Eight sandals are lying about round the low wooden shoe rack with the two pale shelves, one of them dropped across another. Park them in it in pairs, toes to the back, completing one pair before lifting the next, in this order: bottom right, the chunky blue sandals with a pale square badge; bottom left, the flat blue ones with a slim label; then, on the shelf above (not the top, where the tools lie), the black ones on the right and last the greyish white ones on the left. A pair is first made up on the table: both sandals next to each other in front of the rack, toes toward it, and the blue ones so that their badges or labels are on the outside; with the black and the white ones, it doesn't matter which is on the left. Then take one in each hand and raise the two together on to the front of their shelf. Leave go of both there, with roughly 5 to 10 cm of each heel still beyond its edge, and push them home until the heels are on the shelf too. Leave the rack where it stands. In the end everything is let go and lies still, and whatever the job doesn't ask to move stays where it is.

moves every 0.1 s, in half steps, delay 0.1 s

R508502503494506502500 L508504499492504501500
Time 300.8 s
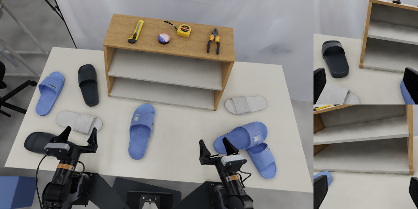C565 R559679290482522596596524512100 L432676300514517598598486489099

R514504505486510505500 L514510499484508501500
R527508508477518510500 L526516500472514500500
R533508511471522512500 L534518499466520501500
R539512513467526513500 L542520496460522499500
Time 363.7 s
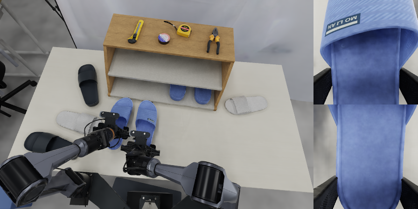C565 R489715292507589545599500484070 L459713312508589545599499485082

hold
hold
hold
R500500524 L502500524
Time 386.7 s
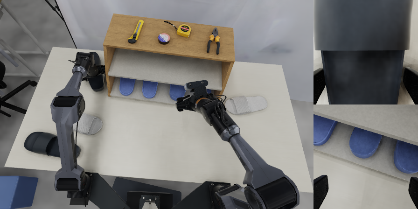C565 R541680333491582557599501515099 L421723389492597523594500533091

L500500500502500500460
L500498500500500500460
L500498500500500500460
L500498500500500500460
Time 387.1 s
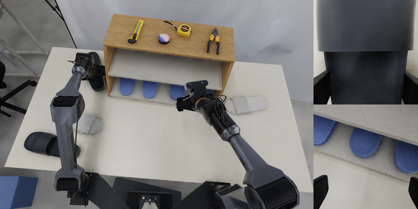C565 R541680333491582557599501515099 L421723389492597524594500533076

L500478500
L502460500502500500490
L500436498504500500490
L500414500506500501490
L499422506508500501490
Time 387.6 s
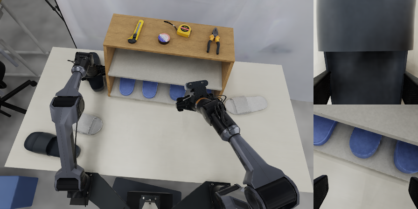C565 R541680333491582557599501515099 L421721388492597522594500534076

L499438508510500501490
L499460508508502501490
L499472506
L499474506
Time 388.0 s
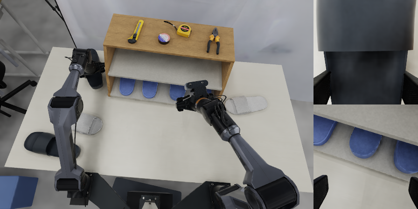C565 R541680333491582557599501515099 L421715388492597524594500534076

L499474506
L499476506
L500484504
L500490504
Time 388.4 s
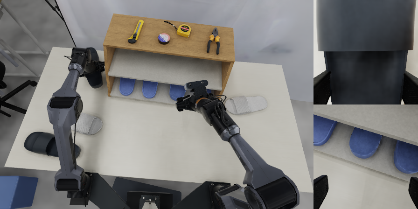C565 R541680333491582557599501515099 L421713389492596525594499534076

L500494504
L500498502
hold
hold
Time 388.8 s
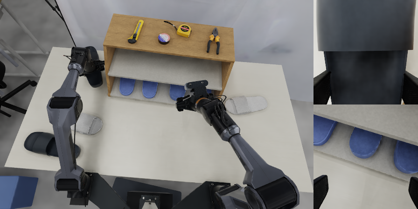C565 R541680333491582557599501515099 L421712389492596526594499534076

hold
L492494477498496496490
L486486453496494494490
L486478433495492490490
L486474425497492490490
L490476427499492490490
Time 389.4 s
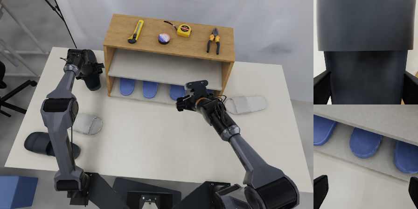C565 R541680333491582557599501515099 L419709381493597522593498536076

L502480426501494492490
L512482425501494494490
L518482422500492496490
L516488447500494496490
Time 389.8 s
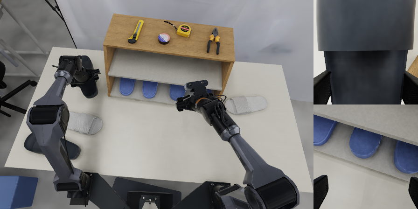C565 R541680333491582557599501515099 L419704366496598521592495539076

L526490448
L533490441
L540490428502496498490
L530494449
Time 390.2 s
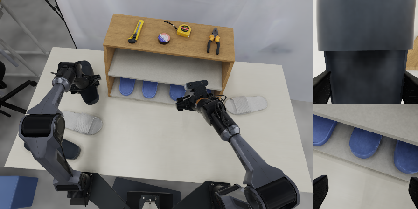C565 R541680333491582557599501515099 L423700355497598521591494540076

L532494449
L536494445
L544492432
L534496451
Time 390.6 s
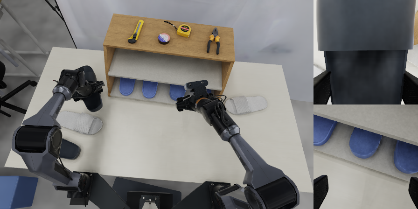C565 R541680333491582557599501515099 L428698347497598522591494541076

L536498451500500502490
L542500446
L551500436
L538502453500500502490
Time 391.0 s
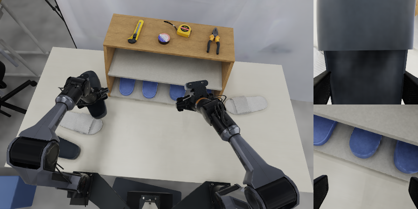C565 R541680333491582557599501515099 L435696338496597522591494540076

L542504454500502502490
L550506452500504502490
L561506443500506502490
L544506456
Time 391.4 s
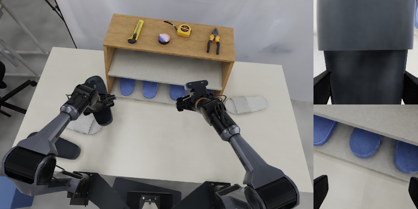C565 R541680333491582557599501515099 L443695330496597524592494538076

L547510462498506502490
L557514461496508502490
L568518454496510502490
L549516464496506502490
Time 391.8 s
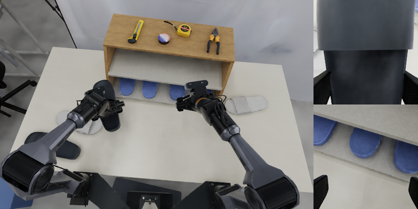C565 R541680333491582557599501515099 L453695324498597525594494533076

L549518466496508502490
L557520467496510504490
L571524464496514504490
L554524473496510504490
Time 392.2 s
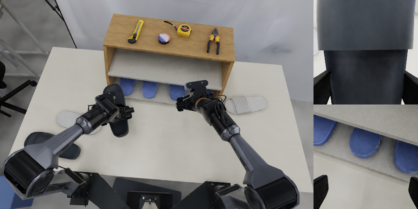C565 R541680333491582557599501515099 L465696317500597525596494526076

L554528477496510504490
L564528479496510504490
L578530475498514504490
L559526483498510504490
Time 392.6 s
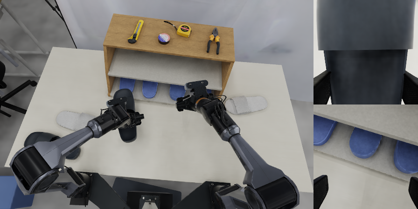C565 R541680333491582557599501515099 L475699313500597524598495519076

L559528485498510504490
L565532485500512504490
L579538479500516504490
L559532483500512504490
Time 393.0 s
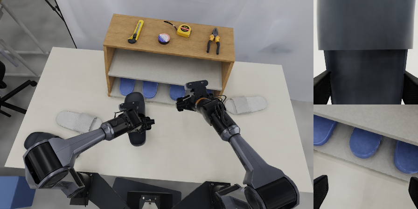C565 R541680333491582557599501515099 L486702309501597524599496511076

L559536485500512504490
L563542485501514506490
L571546482501516506490
L565556483501516506490
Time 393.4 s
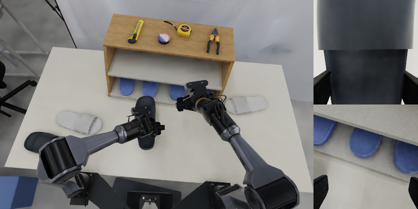C565 R541680333491582557599501515099 L495706307502597524600497504076

L551558488501516506490
L537556491502514506490
L522554496502508506490
L510548499
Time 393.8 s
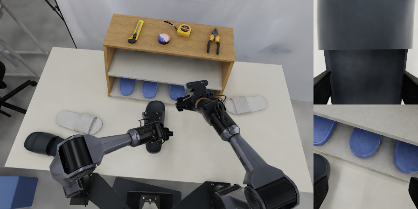C565 R541680333491582557599501515099 L503713305503597525600499495076

L502544502
L498540500
L494536499
L494536497499500506490
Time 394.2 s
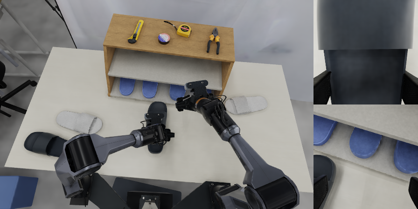C565 R541680333491582557599501515099 L505716305503597526600498495076

L492536497499500506490
L492538495497500506490
L492538495
L492534495
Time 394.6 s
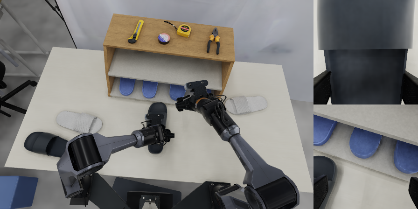C565 R541680333491582557599501515099 L505719305503597526600498494076

L490530495498500504523
L490524495498498504523
L490522497498498504519
L490522495499498506500
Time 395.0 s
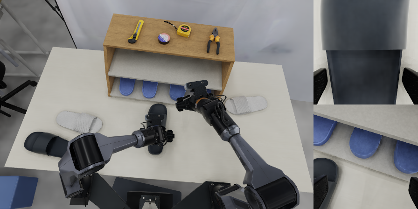C565 R541680333491582557599501515099 L505720305504597526600498494097

L488522495497500506500
L488520495497500506500
L492518495
L496510496
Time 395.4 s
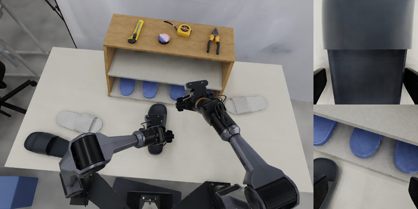C565 R541680333491582557599501515099 L504722305502597525600499495098

L498504498
hold
hold
L498476498
L498454496
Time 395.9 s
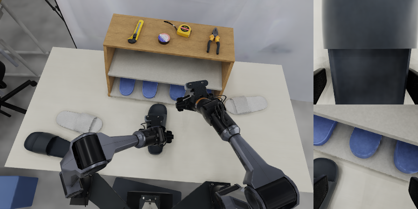C565 R541680333491582557599501515099 L504723305501597525600500495098

L494438495498506502500
L490430495498514502500
L469438495495528506500
L451446492493536511500
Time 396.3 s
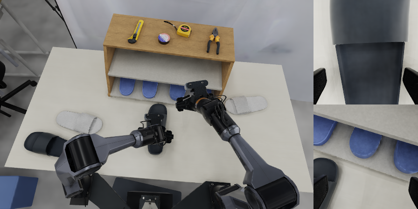C565 R541680333491582557599501515099 L503716304501597524599502489098

L431458492491540515500
L419466491490542519500
L411472489490542519500
L409474490489542517500
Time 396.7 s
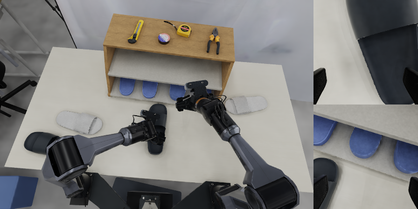C565 R541680333491582557599501515099 L491710302497598518593510464098

L435480491493530511500
L435484491493530511500
L427484492491530513500
L437484493493526511500
